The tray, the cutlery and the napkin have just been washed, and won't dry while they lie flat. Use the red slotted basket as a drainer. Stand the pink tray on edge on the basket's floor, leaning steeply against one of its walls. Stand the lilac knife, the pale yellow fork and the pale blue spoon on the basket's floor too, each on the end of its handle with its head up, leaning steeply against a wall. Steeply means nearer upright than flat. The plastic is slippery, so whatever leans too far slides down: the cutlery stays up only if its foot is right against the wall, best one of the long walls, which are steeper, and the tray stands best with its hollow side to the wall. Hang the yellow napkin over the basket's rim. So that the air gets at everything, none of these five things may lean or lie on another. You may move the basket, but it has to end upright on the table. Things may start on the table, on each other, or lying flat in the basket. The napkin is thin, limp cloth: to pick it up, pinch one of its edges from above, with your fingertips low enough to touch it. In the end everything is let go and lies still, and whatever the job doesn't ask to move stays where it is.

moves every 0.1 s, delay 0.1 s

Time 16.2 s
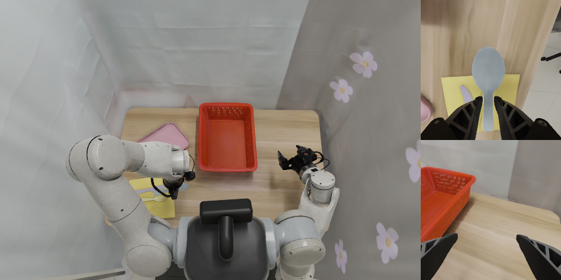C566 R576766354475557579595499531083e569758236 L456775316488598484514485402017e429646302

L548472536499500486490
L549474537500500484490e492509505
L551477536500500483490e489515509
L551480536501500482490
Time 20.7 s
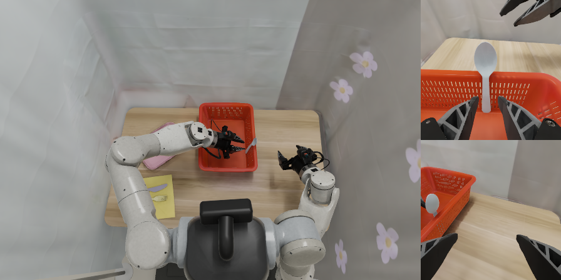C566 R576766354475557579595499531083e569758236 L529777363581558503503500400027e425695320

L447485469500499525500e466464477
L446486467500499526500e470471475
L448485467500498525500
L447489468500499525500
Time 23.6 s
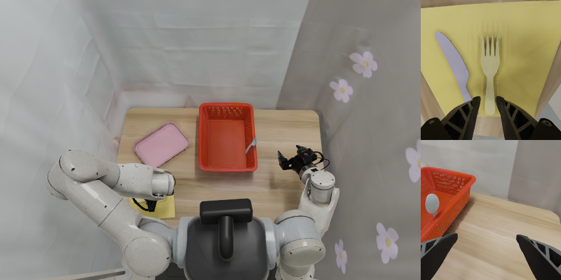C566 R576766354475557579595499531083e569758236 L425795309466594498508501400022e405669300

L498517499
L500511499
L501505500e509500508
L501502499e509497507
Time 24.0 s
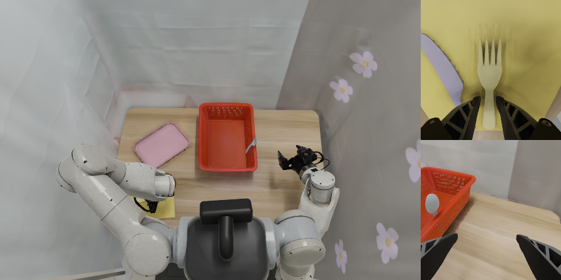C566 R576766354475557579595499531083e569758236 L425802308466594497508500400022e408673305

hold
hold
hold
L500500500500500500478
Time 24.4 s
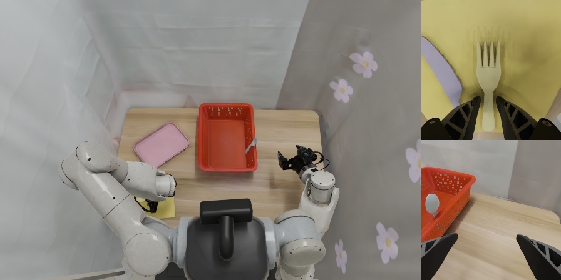C566 R576766354475557579595499531083e569758236 L425802308466594497508500400022e410672307

L500500500500500500478
L499500500500500500489
L500500500500500500489
L500500500500500500489
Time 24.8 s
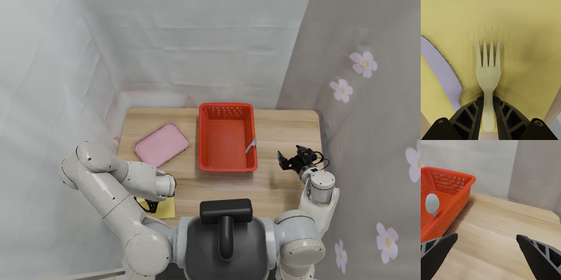C566 R576766354475557579595499531083e569758236 L425802308466594497508500400012e410672307

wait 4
L500490501
L501480501
L514468509501500497490
L525461515500500494490e523454491
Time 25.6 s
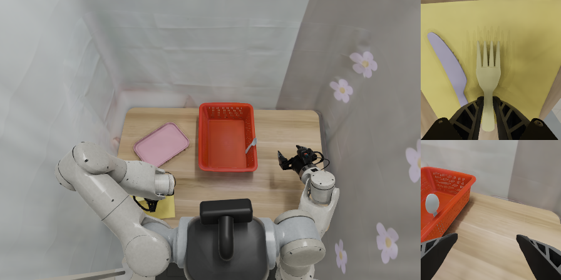C566 R576766354475557579595499531083e569758236 L425796309467594497509500400012e411667305

L538464526501501492490e529457494
L543469531502501491490
L548472533501501490490
L547472533501501490490
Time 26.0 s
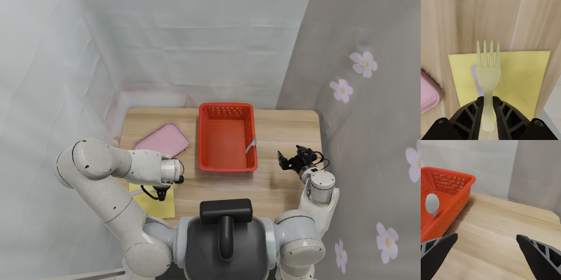C566 R576766354475557579595499531083e569758236 L444781320480598497508498400012e419652301

L548472534502500489490
L548471534502500489490
L548472534501501489490e511494502
L548474534501501488490
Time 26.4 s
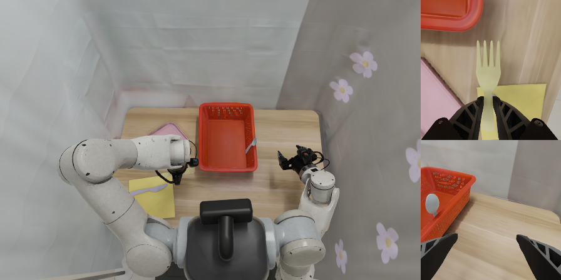C566 R576766354475557579595499531083e569758236 L464769334496600498507498400012e423649301

L549476535502500486490
L550479533501500485490
L551482533501500483490
L552483534501501481490e496523517
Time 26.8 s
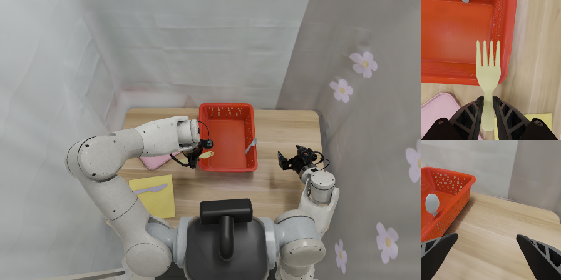C566 R576766354475557579595499531083e569758236 L482761346515599500506499400012e425650304

L553487534501501479490e493530519
L553489535501500477490
L553494534500500475490
L553496534501501473490
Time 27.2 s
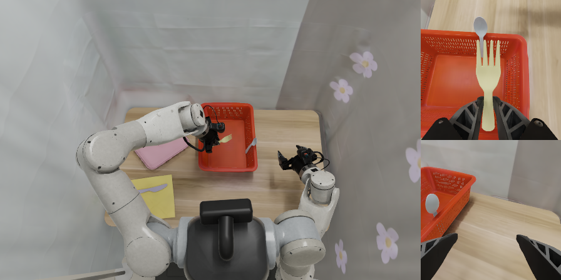C566 R576766354475557579595499531083e569758236 L508755362550587501504499400012e425664313

L551501531501501473490e501551521
L549504531500501472490e504558520
L535505523500500478490
L521505517500499486490
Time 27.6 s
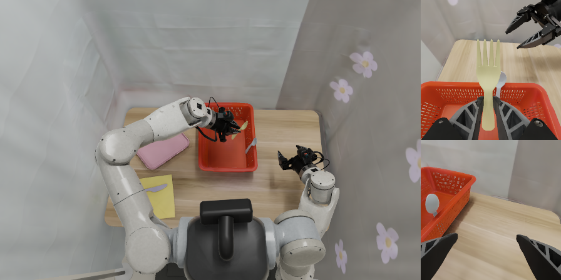C566 R576766354475557579595499531083e569758236 L527756374578562501502500400012e427681320

L514501510500500492490
L508502505500500495490
L504500502
hold
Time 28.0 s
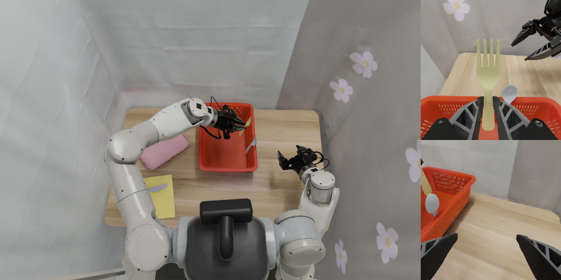C566 R576766354475557579595499531083e569758236 L531756377584555502502500400012e429687322

hold
hold
L503508500
L505516500
L507531500500500499490
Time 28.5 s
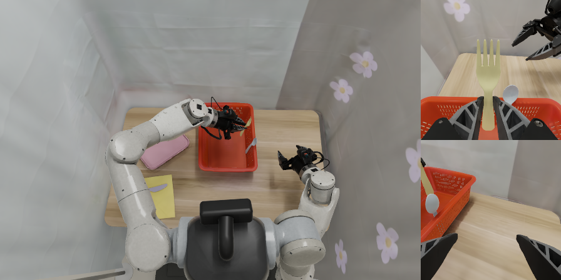C566 R576766354475557579595499531083e569758236 L533759377584554501502500400012e431690323

L508541500500500498490
L509546499499500498490
L509542501500500498490e513538501
L508531501500500498490e510531499
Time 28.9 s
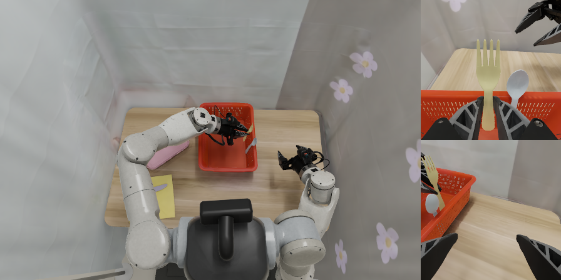C566 R576766354475557579595499531083e569758236 L537776377586551501501501400012e436700324

L508520501
L506511502
L502508500500500499490
L500504500
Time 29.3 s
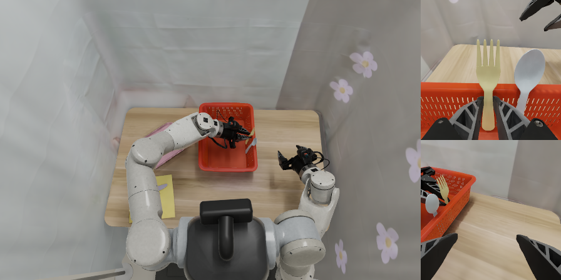C566 R576766354475557579595499531083e569758236 L539781377587550501502500400012e439707324

L500502499
hold
hold
L500500500500500500514
L500500500500500500513
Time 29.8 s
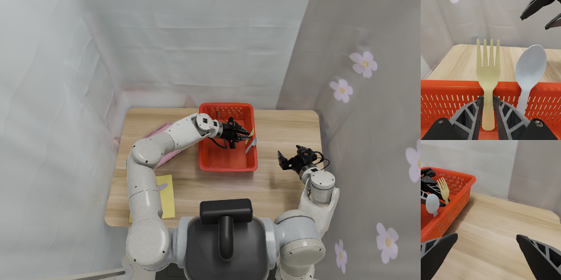C566 R576766354475557579595499531083e569758236 L539782377587549501502500400014e440708324

L500500499500500500510
hold
hold
hold
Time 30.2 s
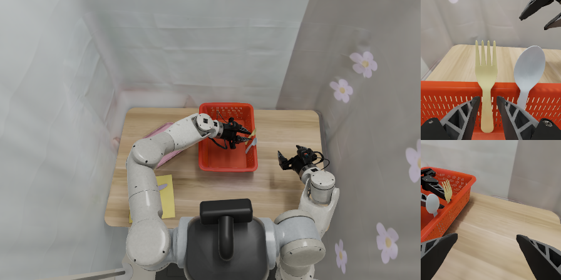C566 R576766354475557579595499531083e569758236 L540782377587549501501500400024e439708324

hold
L490494500
L481488500500500501500
L464483492500499509500
L453481481499498516500
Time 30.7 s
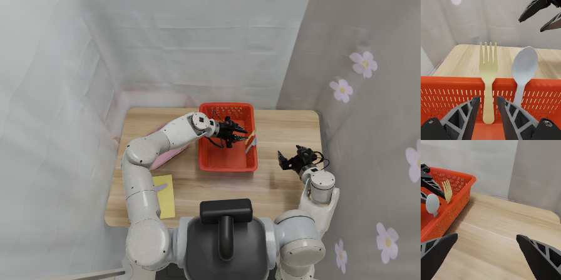C566 R576766354475557579595499531083e569758236 L531779376584554502503499400024e432701322

L448480473498497521500
L448483467497497525500e461462479
L446485465497497526500e466469477
L447484466497496525500
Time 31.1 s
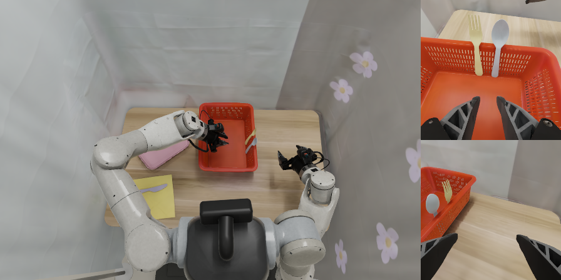C566 R576766354475557579595499531083e569758236 L507772365559580504511497401024e417685315

L445491467497497524500
L444497467497497523500
L442504467497497521500e482488480
L443506468497498520500e483492481
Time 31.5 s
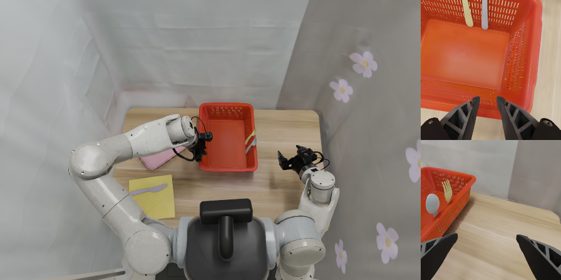C566 R576766354475557579595499531083e569758236 L482771351528596503517498401024e409675306

L443511467496498519500
L444512469497499518500
L443515469497498517500
L444517469497498516500
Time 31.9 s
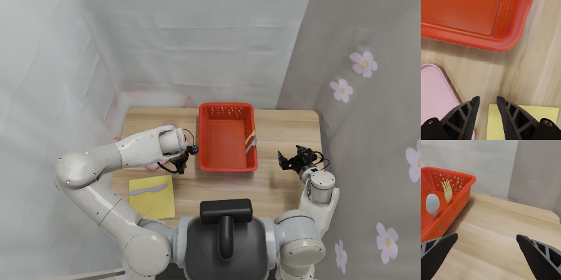C566 R576766354475557579595499531083e569758236 L461775340504600499520498402024e403673300

L444519470497499515500
L444520470497499515500e496492491
L446521471497498515500e499493494
L447520472497498514500
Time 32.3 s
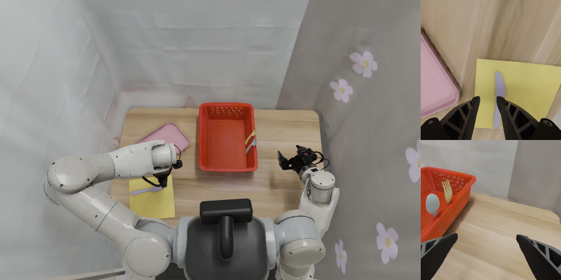C566 R576766354475557579595499531083e569758236 L437784328481598495523499403024e400671295

L460516479498499510500
L473511485499499507500
L485506491499500504500e507492505
L491503494e509490507
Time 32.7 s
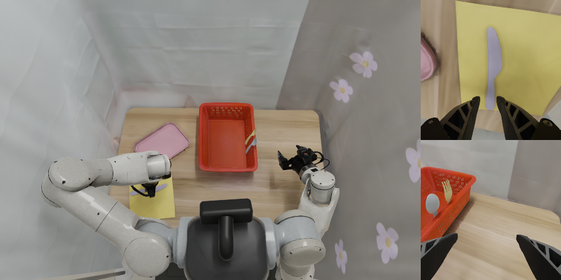C566 R576766354475557579595499531083e569758236 L422790320468595492524500403024e400671295

L496500499
L498499499
hold
hold
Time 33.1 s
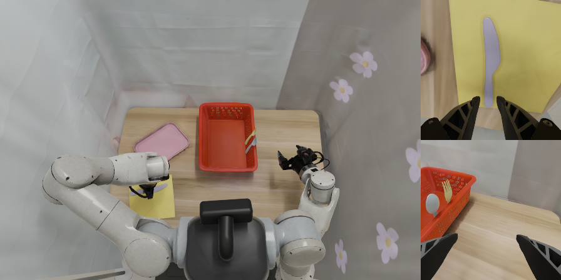C566 R576766354475557579595499531083e569758236 L420790319468594492524500403024e402669296

hold
L499510500
L498520500500499501500
L498525499
L498525499e512510518
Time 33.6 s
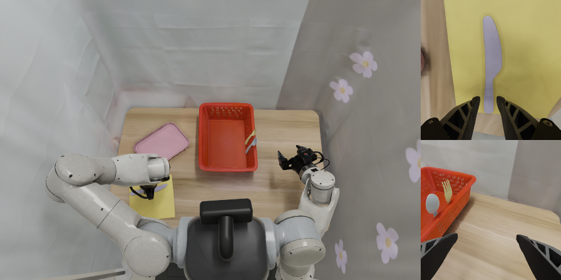C566 R576766354475557579595499531083e569758236 L420797319467594492525500403024e403672299

L499518499e516501518
L497510500
L498505500
L499502499
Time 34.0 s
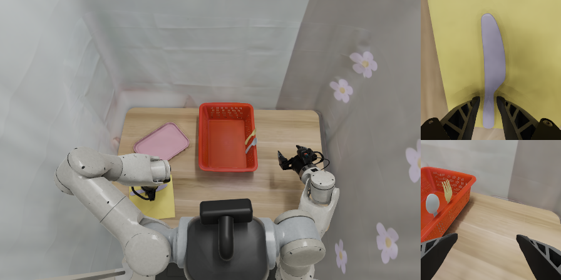C566 R576766354475557579595499531083e569758236 L420802319467594492525500403024e406674304

hold
Le504498503
Le504498503
hold
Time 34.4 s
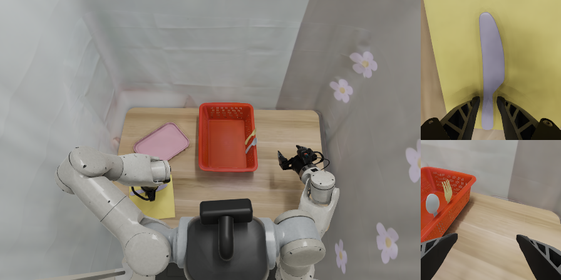C566 R576766354475557579595499531083e569758236 L420802319467594491525500403024e406674304

hold
hold
L500500501500500500476
L500500501500500500476
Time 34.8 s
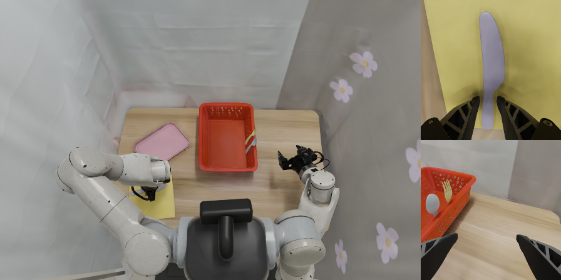C566 R576766354475557579595499531083e569758236 L420802319467594492525500403012e407674304

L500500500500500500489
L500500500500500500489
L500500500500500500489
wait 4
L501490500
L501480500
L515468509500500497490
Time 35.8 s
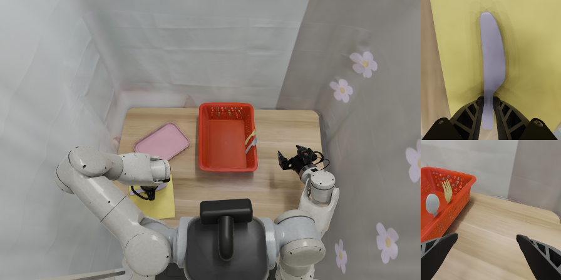C566 R576766354475557579595499531083e569758236 L420798319467594492525500403003e409669304

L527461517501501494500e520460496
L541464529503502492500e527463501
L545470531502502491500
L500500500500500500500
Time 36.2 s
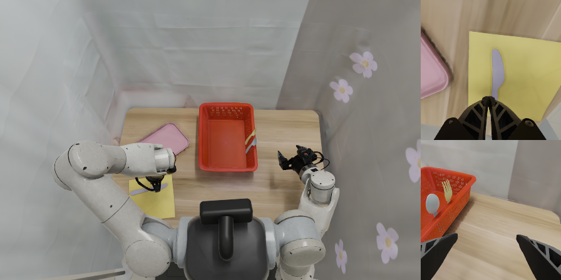C566 R576766354475557579595499531083e569758236 L432785327476597493524499403000e414659302

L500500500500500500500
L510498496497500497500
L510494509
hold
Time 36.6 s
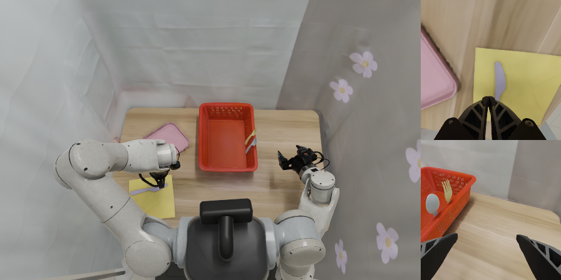C566 R576766354475557579595499531083e569758236 L435784328478597493523498403000e415658302

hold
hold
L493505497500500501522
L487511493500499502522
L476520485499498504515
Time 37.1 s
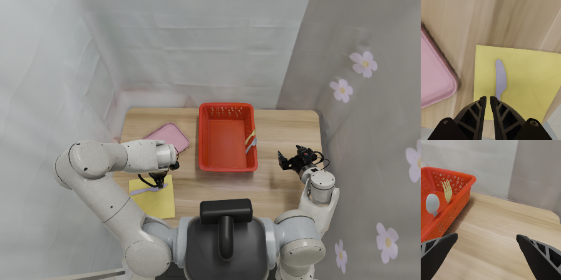C566 R576766354475557579595499531083e569758236 L433786328476597494524499403019e414659303

L468526479499498505500e501509507
L470527479499499504500e503510509
L474526482499499504500
L485523490
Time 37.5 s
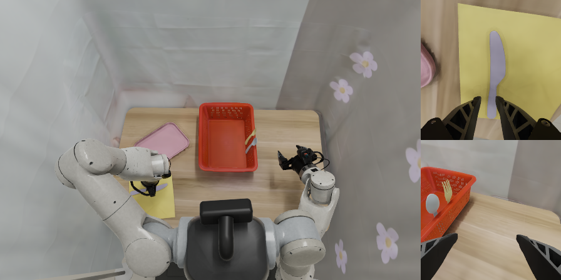C566 R576766354475557579595499531083e569758236 L421796321471595493525501403021e414663305

L495521496
L500514500
L500510499e508505509
L501505500e509501507
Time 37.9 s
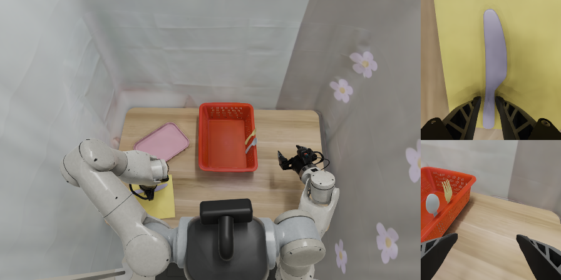C566 R576766354475557579595499531083e569758236 L420802320470595492526500404021e414668308

hold
hold
hold
L499501499500500500479
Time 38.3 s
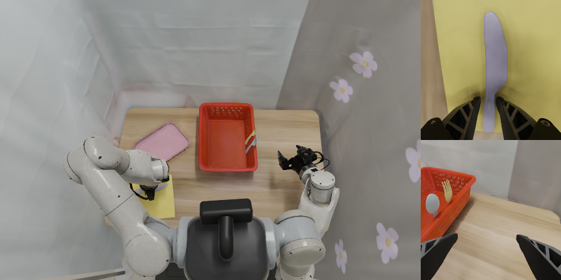C566 R576766354475557579595499531083e569758236 L420803320470595492526500403021e415668309

L499501499500500500479
L500501500500500500489
L500500500500500500489
L500500500500500500489
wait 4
L500495500
L500489500
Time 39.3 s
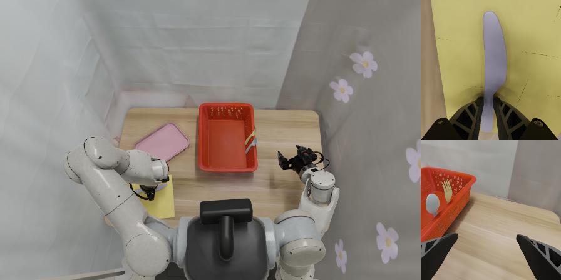C566 R576766354475557579595499531083e569758236 L419802319470595492526500404012e415667309

L501486500
L500486500
L500490500
L500493500e508491500
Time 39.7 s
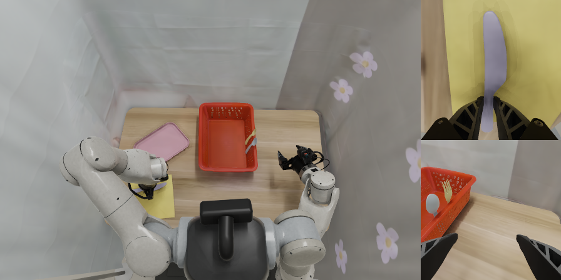C566 R576766354475557579595499531083e569758236 L419797320470595492527500404012e416663307

L501496499e508494502
L501498500
hold
hold
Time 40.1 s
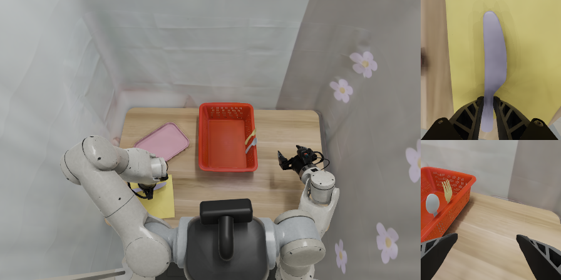C566 R576766354475557579595499531083e569758236 L419796319470595492526500404012e417661307

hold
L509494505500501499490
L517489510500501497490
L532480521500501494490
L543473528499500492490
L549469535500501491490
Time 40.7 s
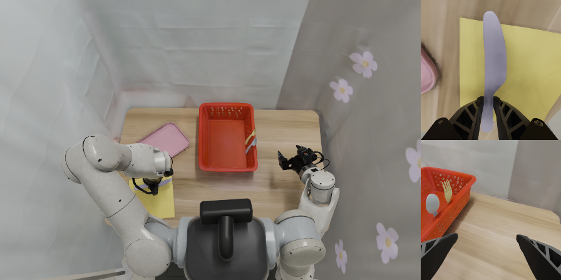C566 R576766354475557579595499531083e569758236 L431789326477597490526496403008e421657306

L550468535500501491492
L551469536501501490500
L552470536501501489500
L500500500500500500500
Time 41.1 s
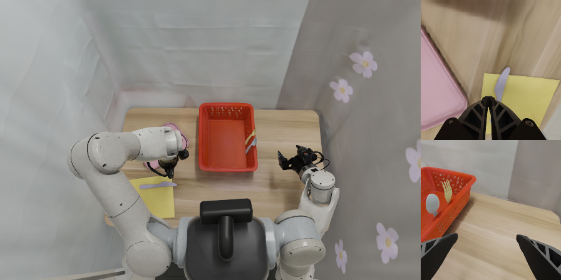C566 R576766354475557579595499531083e569758236 L453777339492599490523492403000e426652306

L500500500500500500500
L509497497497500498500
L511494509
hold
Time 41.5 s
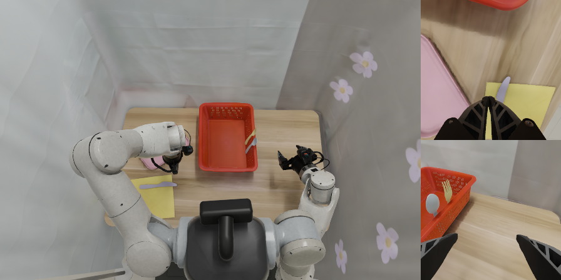C566 R576766354475557579595499531083e569758236 L453776340492599490523492403000e427652307

hold
L492505494500501502520
L486509489501503504520
L474517478502506507514
L465523470502508509500
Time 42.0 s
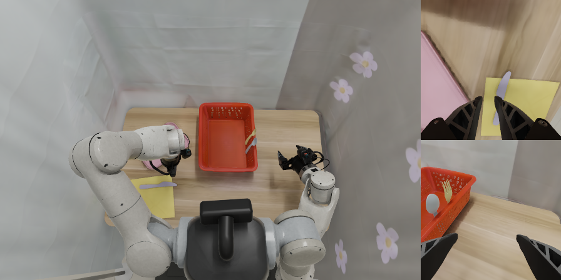C566 R576766354475557579595499531083e569758236 L447780336485599493519496402019e426653307

L464528468501508509500
L467530472500507508500
L475525480500505506500
L482520487500503503500e493515506
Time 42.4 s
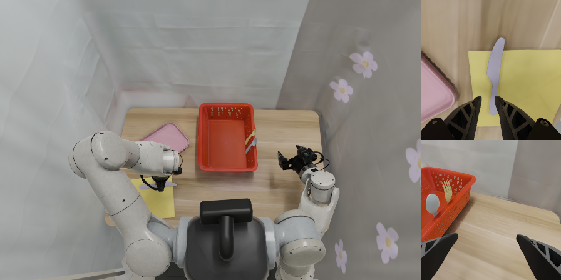C566 R576766354475557579595499531083e569758236 L434790327474596497510500400019e425656308

L489513494e494511504
L493508495500500501500
L498504499
L499502498
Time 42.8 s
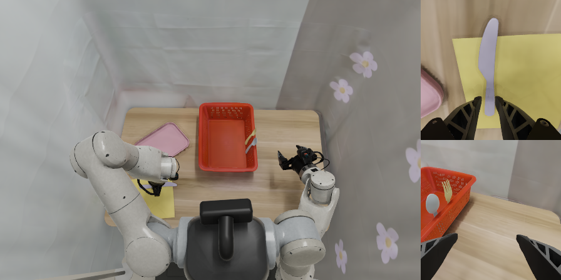C566 R576766354475557579595499531083e569758236 L430795324471596498507500400019e423660310

hold
hold
L499507499
L499514499499501500500
L499517500
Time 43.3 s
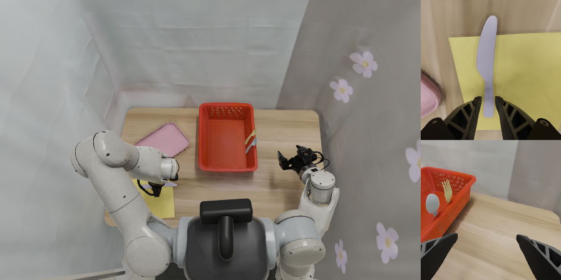C566 R576766354475557579595499531083e569758236 L430797324471596498507500400019e423662311

L499516501
L500512501
L501508501
L501504502
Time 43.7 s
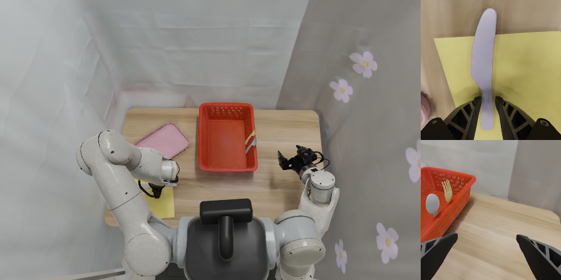C566 R576766354475557579595499531083e569758236 L429802323471596497507499400019e423667314

hold
hold
hold
L501501501501500500480
L501501501501500500480
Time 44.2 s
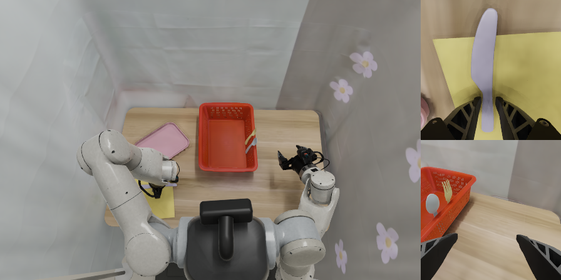C566 R576766354475557579595499531083e569758236 L429803324471596498507500400012e423667314

L501501501500501499488
L501501501500501499489
L501501501500500499489
hold
